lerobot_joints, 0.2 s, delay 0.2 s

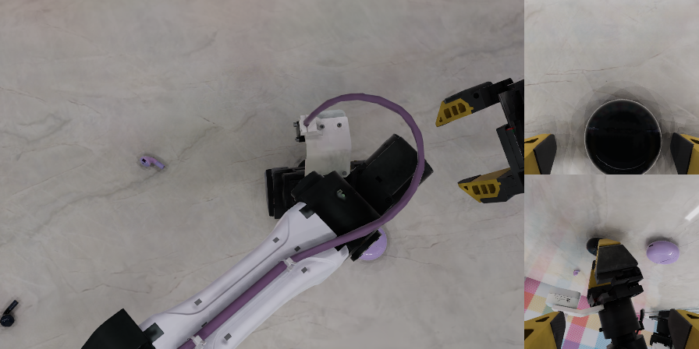R joints -8 113 92 -72 -42 60, 377 -242 138, 4 66 -75, -92 -26 -28, 69. L joints -54 145 122 -49 -28 -50, 394 -90 23, 53 7 -85, 3 -100 -6, 75. Camera 180 -3 780, 28 -3 -96, -10 -100 0
{"right_j1.pos": -7.6, "right_j2.pos": 113.2, "right_j3.pos": 91.8, "right_j4.pos": -71.6, "right_j5.pos": -41.5, "right_j6.pos": 59.6, "right_grip.pos": 74, "left_j1.pos": -53.6, "left_j2.pos": 145.3, "left_j3.pos": 122.2, "left_j4.pos": -49.3, "left_j5.pos": -28.1, "left_j6.pos": -49.6, "left_grip.pos": 81}

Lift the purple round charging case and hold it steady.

{"right_j1.pos": -7.3, "right_j2.pos": 113.4, "right_j3.pos": 91.8, "right_j4.pos": -72.3, "right_j5.pos": -38.9, "right_j6.pos": -2.3, "right_grip.pos": 75, "left_j1.pos": -52.4, "left_j2.pos": 140.8, "left_j3.pos": 122.0, "left_j4.pos": -46.8, "left_j5.pos": -26.8, "left_j6.pos": -46.1, "left_grip.pos": 81}
